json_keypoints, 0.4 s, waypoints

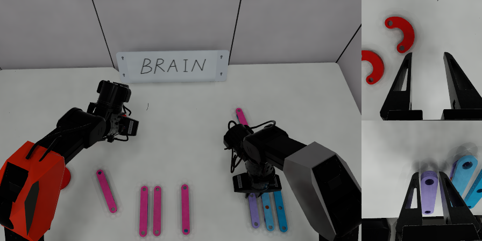R 257 -196 24, -15 -1 -99, 0 -100 0, 21. L 452 158 98, 54 -14 -83, -27 -96 -2, 36. Camera 40 -4 847, 48 0 -87, -2 -100 -1
{"right": {"points": [274.3, -195.2, 142.6, 256.7, -175.4, 23.8, 256.9, -216.2, 24.0]}, "left": {"points": [387.2, 174.3, 197.6, 444.6, 131.1, 97.6, 459.9, 184.7, 98.7]}}

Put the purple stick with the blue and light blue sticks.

{"right": {"points": [276.6, -195.1, 134.4, 262.7, -167.4, 15.2, 263.0, -223.3, 15.3]}, "left": {"points": [424.6, 194.6, 178.5, 473.8, 156.0, 72.3, 485.8, 210.6, 72.8]}}
